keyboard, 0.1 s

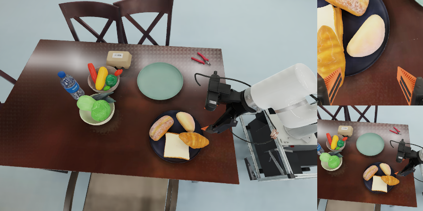R 213 702 288, -38 92 9, 25 1 97, 102. Camera 797, 0 89 45, 100 0 0

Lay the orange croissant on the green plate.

> a1 r1 s13 q1
